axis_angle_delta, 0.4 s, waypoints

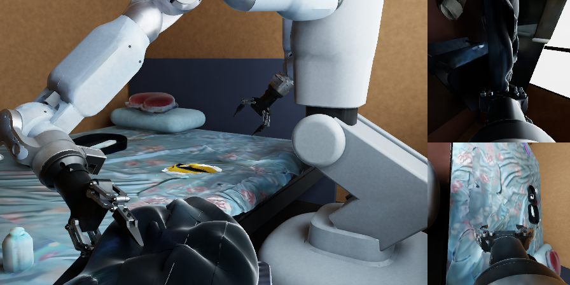R 375 -167 172, 63 21 -75, 77 0 64, 101. L 29 808 178, -87 20 -44, -48 -21 85, 58. Camera -311 1142 433, 52 -83 -21, -85 -53 0

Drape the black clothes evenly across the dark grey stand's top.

right position: 0.0 0.0 0.0; rotation: -0.97 0.22 0.09 0.1; gripper: 10.2
left position: 0.0 0.0 0.6; rotation: -0.68 -0.73 0.07 0.7; gripper: 8.1
